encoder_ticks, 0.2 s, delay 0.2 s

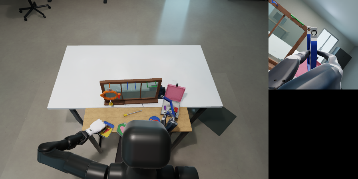R joints -3 9 13 -13 -46 10 -57, 397 -186 218, 94 10 32, -12 -79 60, 13, tips 1 94 166, 1 131 180, -12 97 120, -32 101 120, -51 103 118. L joints -36 76 -81 -15 32 7 26, 344 267 7, 21 -20 -96, 68 -67 29, 0, tips -13 117 153, -13 147 158, 5 116 106, 20 117 104, 41 119 104. Camera -81 41 1200, 56 1 -83, 3 -100 1
2017,2150,2197,1897,1520,2166,1404,13,1,94,166,1,131,180,-12,97,120,-32,101,120,-51,103,118,1638,2908,1122,1878,2407,2130,2349,0,-13,117,153,-13,147,158,5,116,106,20,117,104,41,119,104

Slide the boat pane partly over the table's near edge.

2017,2150,2197,1897,1520,2166,1404,0,1,93,166,1,131,180,-12,97,120,-32,101,120,-51,103,118,1636,2918,1126,1864,2401,2130,2329,0,-13,116,153,-13,147,158,5,116,106,20,117,104,41,119,104
